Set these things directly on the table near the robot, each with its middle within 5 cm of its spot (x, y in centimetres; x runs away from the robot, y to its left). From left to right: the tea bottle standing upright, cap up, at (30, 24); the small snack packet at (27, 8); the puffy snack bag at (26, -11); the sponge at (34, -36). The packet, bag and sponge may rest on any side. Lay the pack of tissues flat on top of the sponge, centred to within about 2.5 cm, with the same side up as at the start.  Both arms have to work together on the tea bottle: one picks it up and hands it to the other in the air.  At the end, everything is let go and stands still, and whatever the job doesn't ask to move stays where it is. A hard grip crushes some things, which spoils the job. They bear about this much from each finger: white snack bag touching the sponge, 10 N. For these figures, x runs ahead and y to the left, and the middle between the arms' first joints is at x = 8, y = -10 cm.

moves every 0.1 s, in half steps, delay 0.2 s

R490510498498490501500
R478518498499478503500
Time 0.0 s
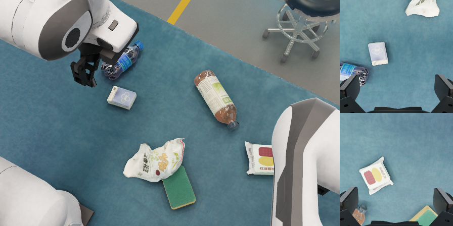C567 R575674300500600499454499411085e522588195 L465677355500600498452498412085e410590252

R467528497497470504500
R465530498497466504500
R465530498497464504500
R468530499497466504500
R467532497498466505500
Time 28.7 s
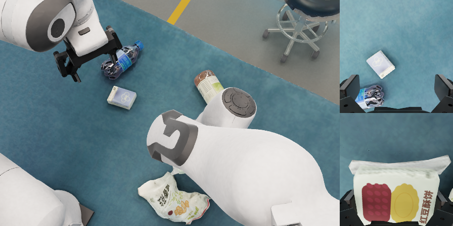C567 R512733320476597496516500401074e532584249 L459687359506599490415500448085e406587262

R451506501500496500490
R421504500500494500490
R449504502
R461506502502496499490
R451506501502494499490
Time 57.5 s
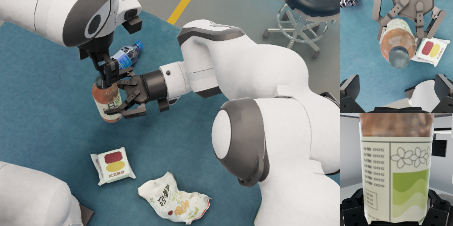C567 R458710352405500469531500405055e544620296 L460676353484598488560500420085e424588253

L507534501500500500474
L507538501500500500483
L507534501500500500493
L504522500
L503516501
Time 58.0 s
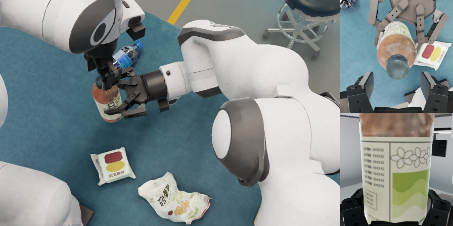C567 R458710352405500469531500405055e544620296 L462683353484598487560499420054e424587255

L500516500
L500518500
L502516499
L502514499502498499460
L502516499502498499460
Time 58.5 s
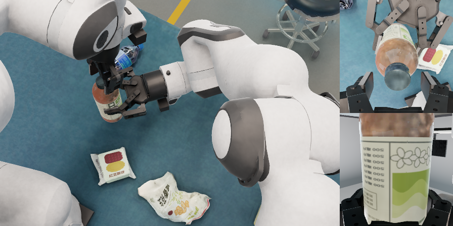C567 R458710352405500469531500405055e544620296 L462687353484598487560499420055e425586257

L500514500500500500460
L500506500500500500460
L501500502500500500468
L500500500500500500471
L500500500500500500471
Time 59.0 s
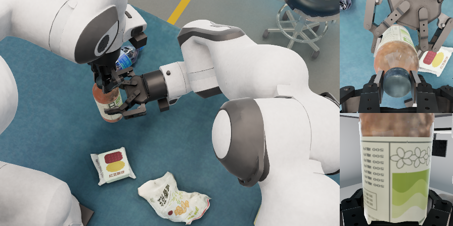C567 R458710352405500469531500405055e544621296 L462690353484598487560499420029e425586258

L500500500500500500471
hold
R500500500500500500530
R500500500500500500530
R500500500500500500530
R501504502499500498523
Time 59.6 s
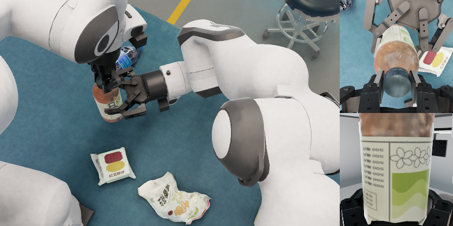C567 R458710352405500469531500405059e544621296 L462690353484598487560499420029e425586258

R512508505499500498514 L501496502
R522506507500500500506 L500496500
R537504510 L487500496
R545502513 L474504493
R543504514 L451510487
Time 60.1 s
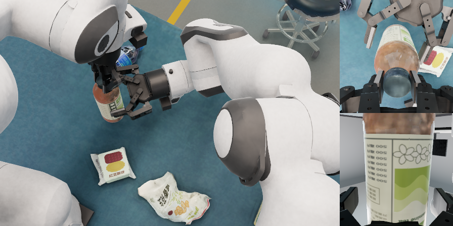C567 R461710353405499470530500405085e545621296 L462690353485598487561499420029e425586257

R538502512 L435514484
R526504507 L443512487
R524504508 L446510487
R527504508 L444512488
R531504508 L429514485
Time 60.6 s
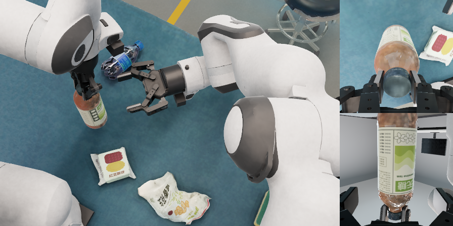C567 R471710356405499470530500405085e549622296 L449693349484598487561499420029e423589250

R528502506 L434524485
R518502504 L449526488
R510504502 L462528493
R508504503 L470520495
R507504501 L481518499
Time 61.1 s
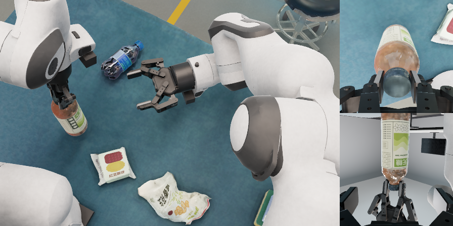C567 R476710358405499470530500405085e551623297 L435698346485598487561499421029e422592244

R504502500 L491520500
L496520502
L496518502
L496512502
L498512501501500502540
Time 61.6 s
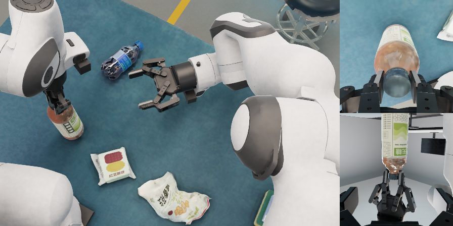C567 R477710358405499470530500405085e552624297 L432703345485598487560499420029e423592245

L498514501501500502540
L498516501501500502540
L497514499500500500532
L497508499500500500523
L498502501500500500514
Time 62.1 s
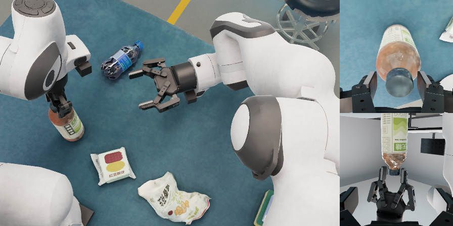C567 R477710358405499469531500405085e552624297 L432705345484598488560500420051e423591246

L499504498500500500506
L499504498
L499504498
hold
hold
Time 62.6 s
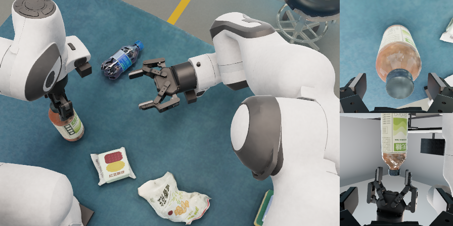C567 R477710358405499469531500405085e552624297 L431706345484598488561500420070e424591246

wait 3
L500490500
L500480500
L500452500500500500515
L500432500500500500515
L504414507500500500511
L510408515
L514420522
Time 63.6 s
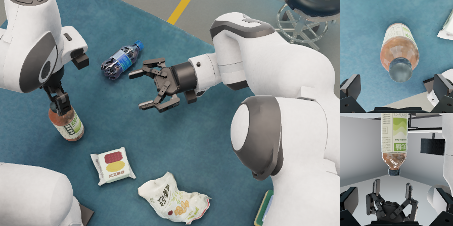C567 R477710358405499469531500405085e552624297 L432695346484598489560500420084e423593242

L516432526
L512458519
L508472511
L503488501
L502496499
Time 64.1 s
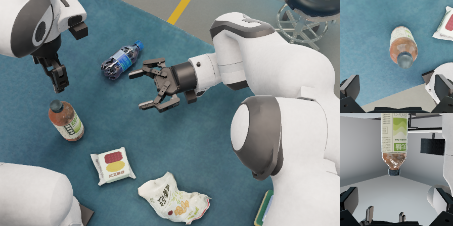C567 R477710358405499469531500405085e552624297 L434678352484598488560500420085e423593243

hold
hold
hold
hold
hold
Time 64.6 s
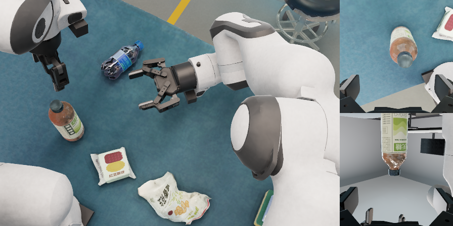C567 R477710358405499469531500405085e552624297 L435677352484598488560500420085e423593243

hold
hold
hold
hold
hold
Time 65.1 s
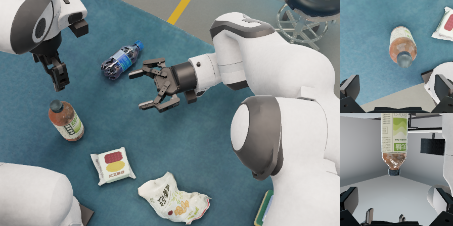C567 R477710358405499469531500405085e552624297 L435677352484598488560500420085e423593243

hold
hold
hold
hold
hold
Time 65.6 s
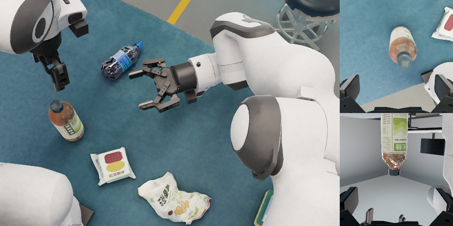C567 R477710358405499469531500405085e552624297 L435677352484598488560500420085e423593243

done
